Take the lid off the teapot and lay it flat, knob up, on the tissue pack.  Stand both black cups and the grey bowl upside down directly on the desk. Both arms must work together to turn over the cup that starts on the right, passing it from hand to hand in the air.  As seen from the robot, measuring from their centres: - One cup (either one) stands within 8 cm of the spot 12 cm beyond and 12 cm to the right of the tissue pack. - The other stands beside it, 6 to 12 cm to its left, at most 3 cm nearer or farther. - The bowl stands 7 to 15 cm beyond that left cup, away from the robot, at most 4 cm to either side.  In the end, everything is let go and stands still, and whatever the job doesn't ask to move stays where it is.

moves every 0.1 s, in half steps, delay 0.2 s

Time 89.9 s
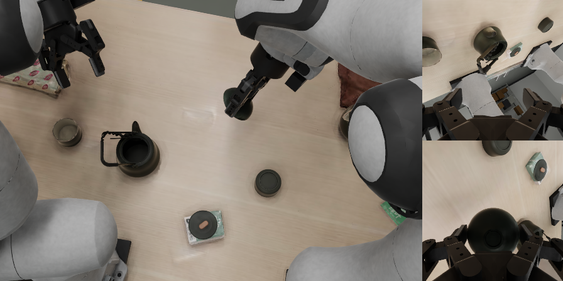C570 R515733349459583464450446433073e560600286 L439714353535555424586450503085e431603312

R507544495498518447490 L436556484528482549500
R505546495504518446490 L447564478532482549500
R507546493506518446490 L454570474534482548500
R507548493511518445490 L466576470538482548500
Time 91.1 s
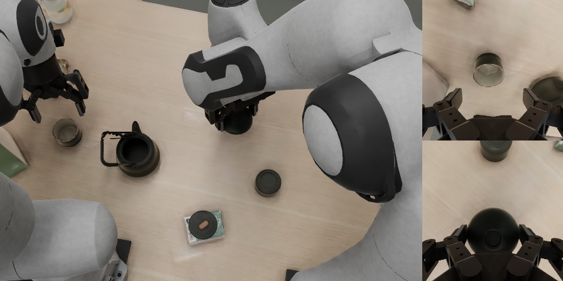C570 R515751348508596473413494451073e550604293 L422740344511590457599496517085e432595292

R510526500505496493490 L494500513507500507500
R511522502505496493490 L495500515507500507500
R507520505503496495490 L494502513505500507500
R505520503503496495490 L494502513505500507500
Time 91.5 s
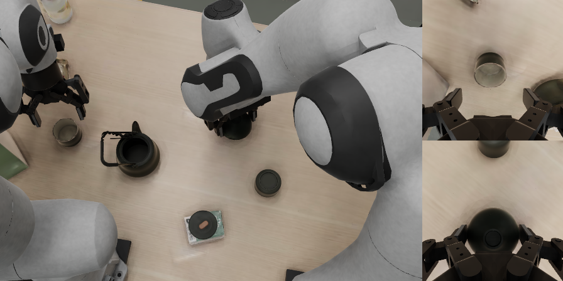C570 R516756347511596474412497452073e549606296 L422741343510591459598498518085e432594291

R505522503503494495490 L494504511505502507500
R505522505503494495490 L494504511505502505500
R503516505503494495490 L494504511505502505500
R503510505504494497490 L494502513505502505500
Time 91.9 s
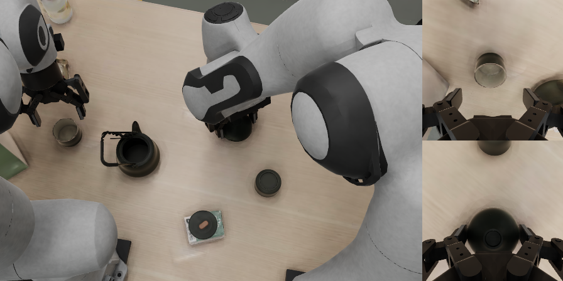C570 R516758347512596474412498452073e548608298 L422741343509591459598498518085e432594290

R503506505504494497490 L494502513505502505500
R503506505504494497490 L494502513505502505500
R503506505504494497490 L494502513505502505500
R503506505504494497490 L494502513505502505500
R503506505504494497490 L496502511505500505500
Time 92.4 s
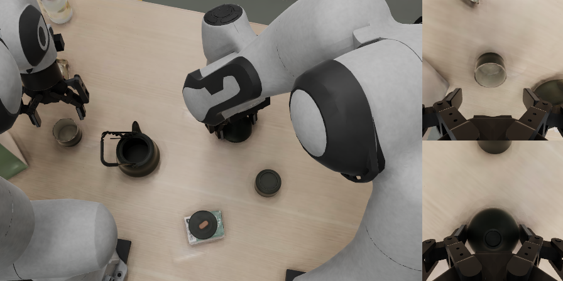C570 R516759347512596474412498452073e548608298 L422741343509591459598498518085e432594290

R503506505504494497490 L497502507
R503506505504496497490
R503504505
R503504504
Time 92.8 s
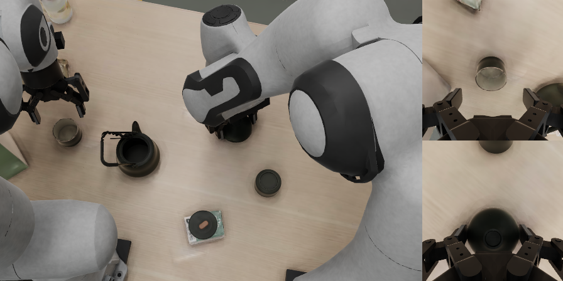C570 R516759347513596475413499451073e548608298 L421741344507592461598499517085e432594290

R503504504
R503504504
R503504504
R503504504
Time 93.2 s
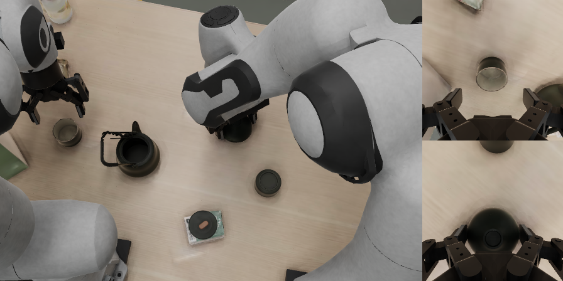C570 R516759347514596475413500451073e547608298 L421741344507592462598500518085e432594290

R503504504 L499518496
R503504504 L500536490
R503504504 L501554485
R503504504 L501566484
R503504504 L501572485
R503504504 L502574487
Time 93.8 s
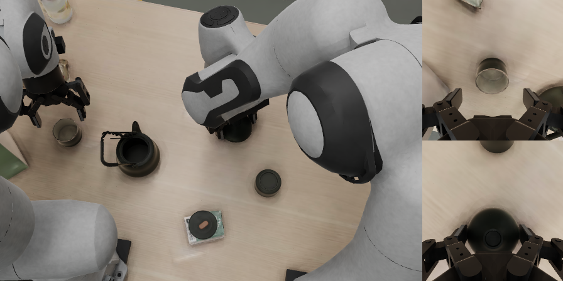C570 R516759347514596475413500450073e547608298 L421744343507593463598500518085e432595292

R503504504 L503556493
R503504504 L502538500
R503504504 L503522504
R503504504 L504514507
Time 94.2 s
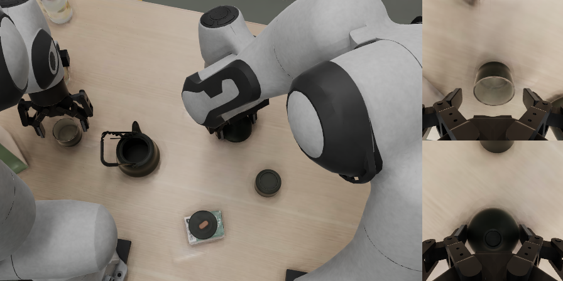C570 R516759347514596475413500450073e547608298 L421752340505593462598501517085e432596298

R503504504502500500514 L504510509497500496460
R503504504502500500512 L504510509497500496460
R503504504500500500512 L504510509497500496460
R504502499500500500506 L504510509497500496460
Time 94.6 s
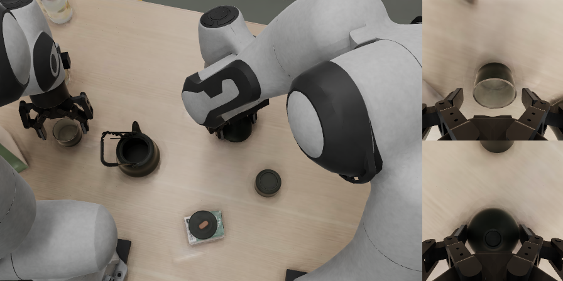C570 R516759347514596476413500450076e547608298 L421753340505592462598502517077e432597299

L504510507497500496460
R502496498 L504510507497500496460
R502496498 L503510505497500496460
R502496498 L503510504497500496460
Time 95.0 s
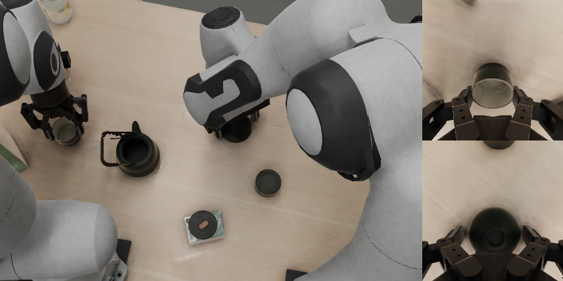C570 R516760348513596476413500451085e547609299 L421753340505592462598501517053e432597300

R502496498 L503510504
R502496498 L503510504
R502496498 L503510504
R502496498 L502510502
R502474498 L501482506
R502452498 L502456510
R507428495494496509500 L514420511487506486490
R513410491488492521500 L529388513479508478490
R518412486482488534500 L543376512471512469490
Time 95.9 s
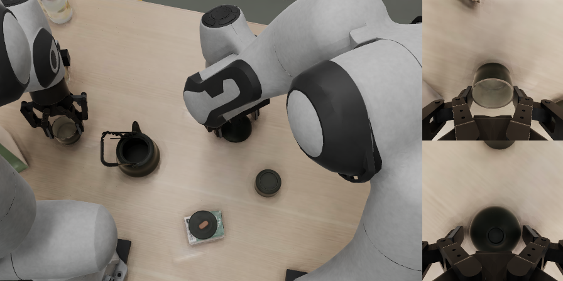C570 R516758349513596477413500450085e548608298 L421752341506592461598501518053e432597299

R525422483480484543500 L553380510471514465490
R522446479484488534500 L542416506476512472490
R522456475485486536500 L544426504476514470490
R515458471485482540500 L549426500473516467490
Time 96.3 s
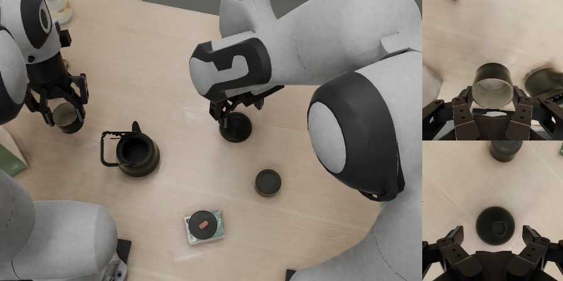C570 R519748350501596471417485446085e552603292 L426736343515585450599491514053e433595294

R504466471486486533500 L539442500476514472490
R509458474489484537500 L546440507476516470490
R509454476492482542500 L553438508475518464490
R510446478495478548500 L569434509471520457490
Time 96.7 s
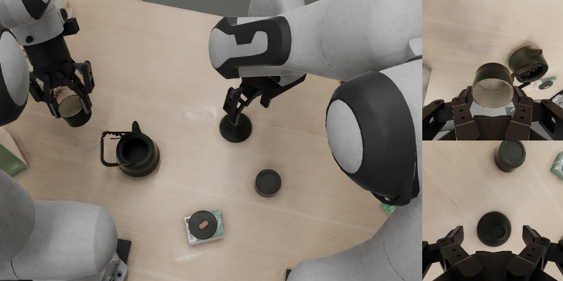C570 R522744349489593465425469441085e556602290 L432726343522577440597479509053e433595294

R513442481498476551500 L576434513473520454490
R513440483504476552500 L585442516474520452490
R511440484509476553500 L589450517478520449490
R503452485508484539500 L566466513484516460490
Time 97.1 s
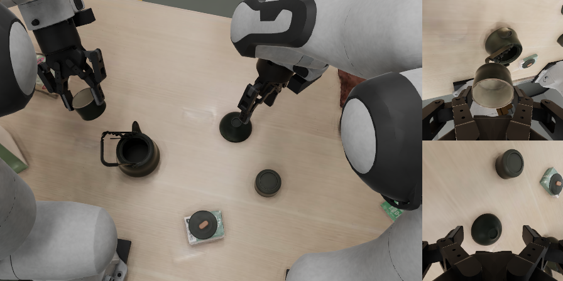C570 R525738348474588461440454435085e559601288 L442717343529565430593462504053e434597299

R501456484510486539500 L568474513486514462490
R497456482514486538500 L574478514488512460490
R494462481513486534500 L567478511491508463490
R497458482517488535500 L576480513492508461490
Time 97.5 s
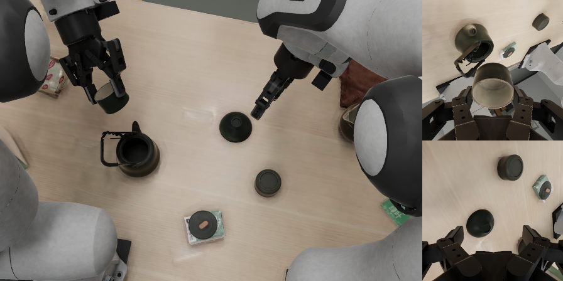C570 R528733349461584462456447428085e562599285 L453713345535554424584446500053e436599306

R497456484520490537500 L582480514493506456490
R497458484519492535500 L574482512494504460490
R497458486523492534500 L578482513498502458490
R498456488527494535500 L584482514499500455490
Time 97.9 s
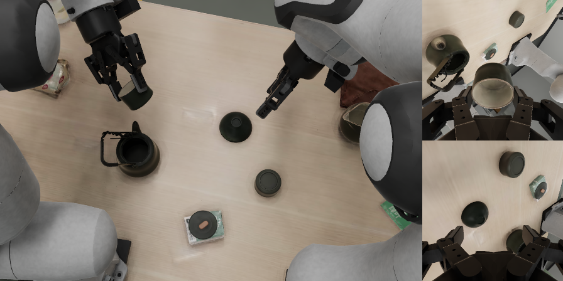C570 R529729349451580465470447421085e563598282 L465712347542546422573432499053e437602310

R496460489525494532500 L572480512498500460490
R496458489527496531500 L576480513500498459490
R492456491531498535500 L582480514501494455490
R490460492526500529500 L570480513502494461490
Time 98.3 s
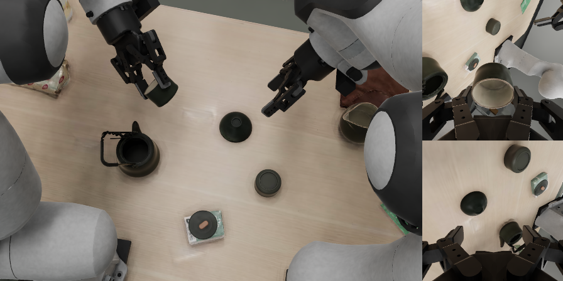C570 R529725349441576472480453414085e563597278 L477712348550538423560420499053e438604314

R491458494531502531500 L576482512502492459490
R491454496535502532500 L580482515504488456490
R491460494530502527500 L568484513503490465490
R489458496532504528500 L572486512505486462490
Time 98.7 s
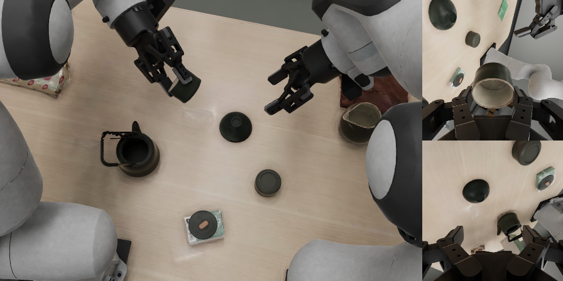C570 R529722350431570481486463408085e563595275 L488710350560530426544410500053e439605316

R486454501536506529500 L580488513506482460490
R485460499530506527500 L565490510506484466490
R487460498531508524500 L563492508506484468490
R488460500529510525500 L558492507504482469490
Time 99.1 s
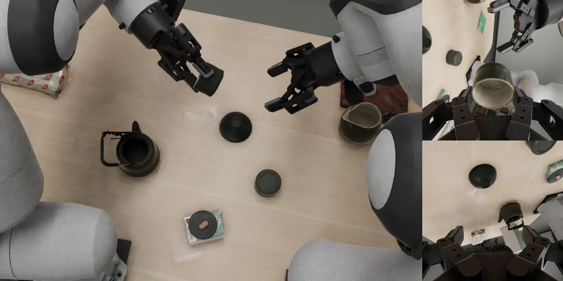C570 R528718352423564492489475404085e562595272 L500709352570520431528404501053e440607319

R486460501529510523500 L559490509504482471490
R489464498524508520500 L546492505503486475490
R489468498522508516500 L540492504504488479490
R490468500520508517500 L534490506504488481490
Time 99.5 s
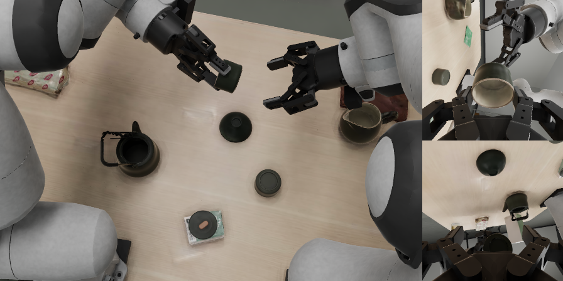C570 R527715353418557502488486402085e562594269 L509708353577511437515401501053e440609321

R490470500519508515500 L530490506505490483490
R490472500517506513500 L527490505503490485490
R491472498517506513500 L525490503503492485490
R491472498515506513500 L523492504503492485490
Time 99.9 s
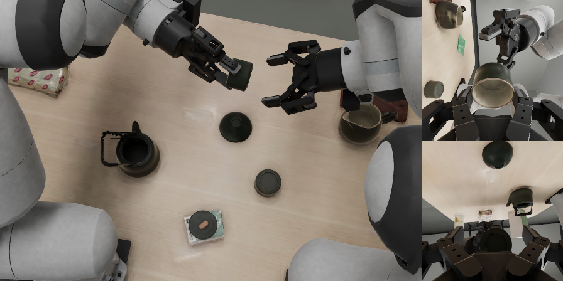C570 R527713354415553508486492401085e561594268 L513708354581506441508400501053e441610322

R491472498515506513500 L523492504504492487490
R493474497513506512500 L521492502502492487490
R493476497512506510500 L515492501502494489490
R495478497510506508500 L508492500502496491490
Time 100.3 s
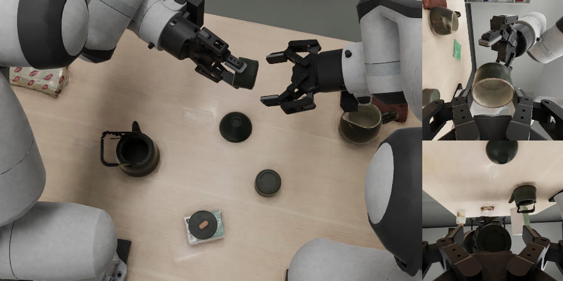C570 R526712355414550511485496401085e561594267 L516708354583503444504400501053e441611323

R495478497508504509500 L504492501503496493490
R495480495507504507500 L505490503503496493490
R495480495507504507500 L505490503503496495490
R495480495507504507500 L504490501503498495490
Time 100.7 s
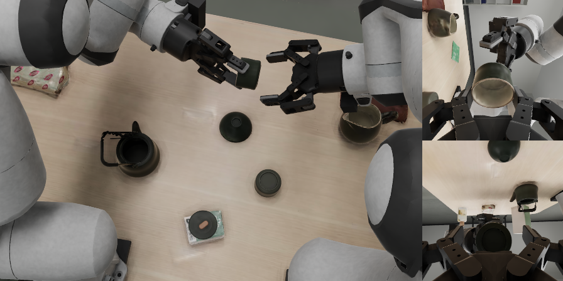C570 R526711355414549512484497401085e561593267 L517708354583501444502400501053e441611323

R495480497507504507500 L504490501503498495490
R495480497505504507500 L504490501503498495490
R497484495505504505500 L504490501503498495490
R497486496505504505500 L504490501503498495490
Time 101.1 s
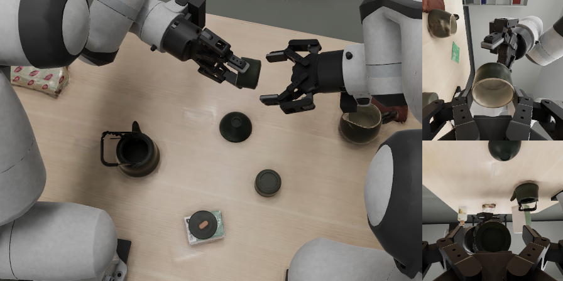C570 R526711355413548513484498401085e561593267 L518708354583501445502400501053e441611323

R495486497505502505500 L504490501503498493490
R495488497503502505500 L502490502
R497488496503502505500 L500492500
R497488496503502504500 L498494500
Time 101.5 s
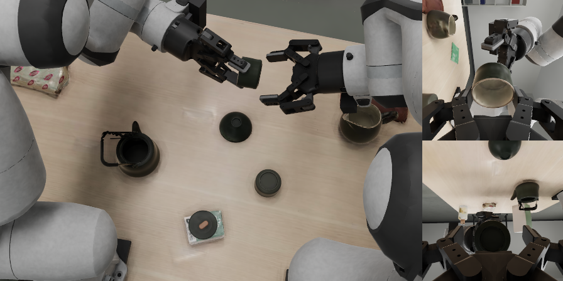C570 R526710355413547514484499401085e561593266 L518708354583501445501400500053e441611323

R498488498503502504500 L498494500
R498488498503502504500 L498494500
R498488498 L498494500
R498490498 L498496498
R498490498 L500496498
R498490498
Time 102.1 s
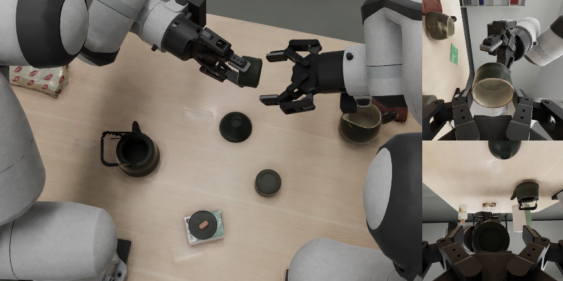C570 R526710355413547514484499401085e561593266 L518707355584500445500400500053e441611323

R497490496
R497492496
R497492496
R498492498
R498492498
R484492501
R472492503
R460492504
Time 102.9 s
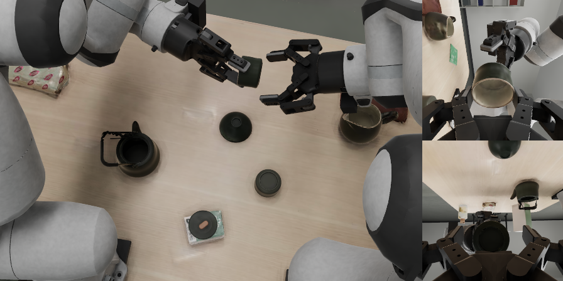C570 R526710354413547514484499401085e561593266 L518707354584500446500400500053e441611323

R452494503
R448498504
R448500506
R464502505
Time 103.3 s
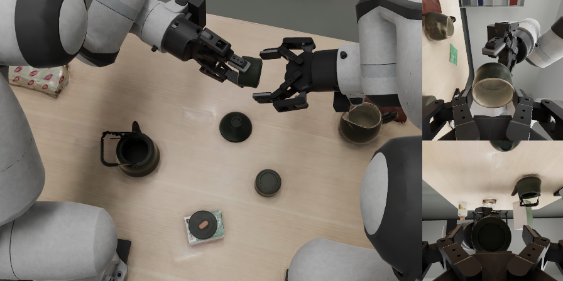C570 R521709355412545514483499401085e560593266 L518707354584500446500400500053e441611323

R478504504
R491502504
R495502505
R495502505502504498460
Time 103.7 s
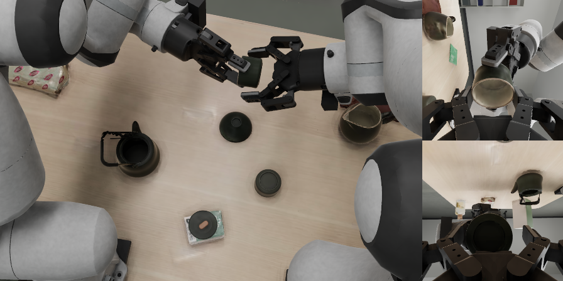C570 R516709355412545514484499401085e559593266 L518707354584500446500400500053e441611323

R495502503502504498460
R495502503502504498460
R495502503502504498460
R494502501502502498460
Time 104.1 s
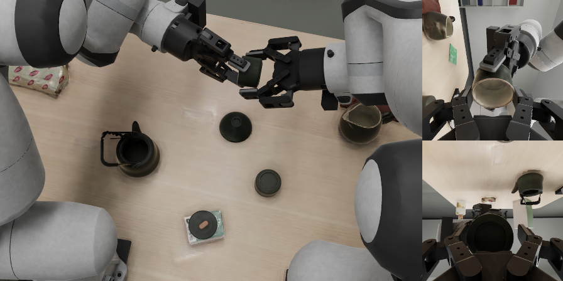C570 R517709356412545514484499401067e559593266 L518707354584499445499400500053e441611323

R491502498500500498460
R491504498500500498460
R491504498500500498460
R491504498
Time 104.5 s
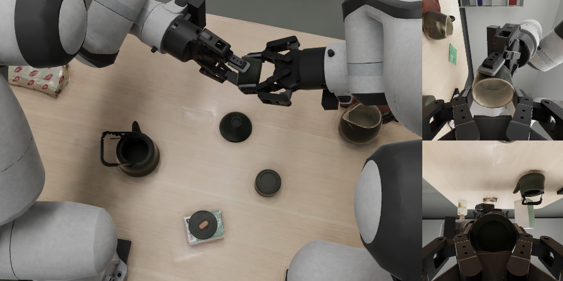C570 R517709356412545515483500401054e559593266 L518707354584499446499400500053e441611323

R491504498
R491504498
R491504498
R491504498 L500500502500500502531
R491504498 L500500502500500502531
R491504496 L500500502500500502531
R496502499 L500502502498500502524
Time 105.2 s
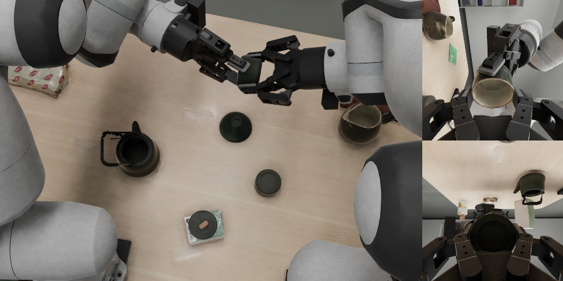C570 R517708356412545515483500401054e559593266 L518707354584499446499400500057e441611323

R503498504 L500506500498500502515
R507496507 L500508500496500503506
R508494509 L500508498
R508494509 L500508498
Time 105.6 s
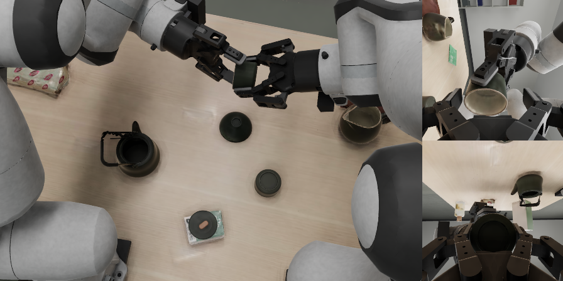C570 R515710355412546514484500401054e558593266 L518706355584500446499400499085e441610322

R508494509 L500508498
R508494509 L500508498
R508494509 L500508498
R507494507 L500508498
R507494507 L500508498
R528496498 L476508503
R547498493496500499490 L453508507
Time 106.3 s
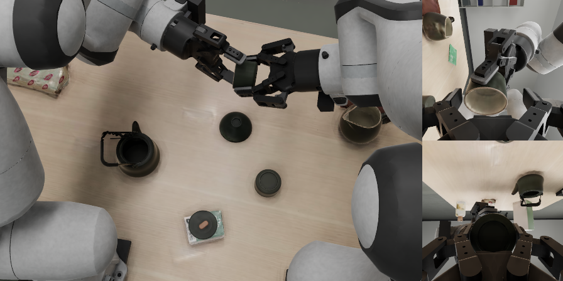C570 R515710355412546514484500401054e558593266 L518706355584500446500400500085e440610323

R545506481484494489490 L425508511501506504500
R532516465471486479490 L404504511502510508500
R515510471476486482490 L424498509501510506500
R500510471471486479490 L436494509503520516500
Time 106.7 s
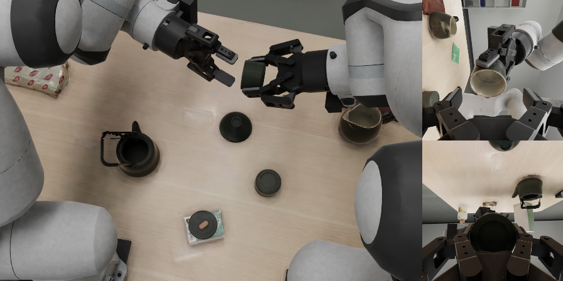C570 R519711354414549513483497402054e559593265 L512707355584502446502400500085e439610323

R495514473466486474490 L445490503503528526500
R491520467461484467490 L447488500505536534500
R488524468458484463490 L445484503503538538500
R488524468458488463490 L444484503502538542500
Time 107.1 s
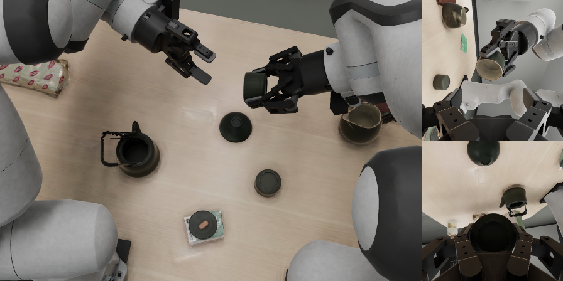C570 R520713349419558500488483402054e558593265 L502708356579509440511401499085e437610322

R490526469456490462490 L442486503501538545500
R492530471458492461490 L439488502499534547500
R495532473457494460490 L435488503497532547500
R493536475459498459490 L433488503498528549500
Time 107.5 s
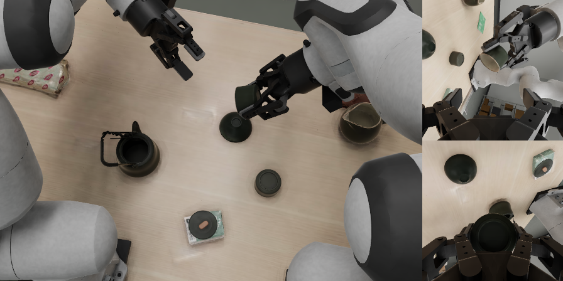C570 R517716343431570482488464407054e557593265 L494707357564524427530405495085e438608320

R493538475459500459490 L429488504498524551500
R493540477461504457490 L428488506500518553500
R493540477463506456490 L426486507502514553500
R495542476466508454490 L425484505505508554500
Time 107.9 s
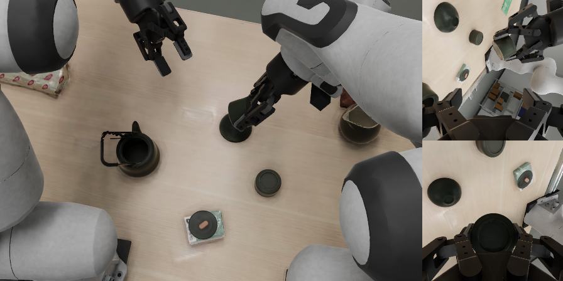C570 R516720337445577467479450416054e556594267 L485706357547537420552415491085e439607319

R495544476470510453490 L425482505509504553500
R496546478476512450490 L427484504514500552500
R496546478480512449490 L427486504521496553500
R496546478484514448490 L431490503526494550500
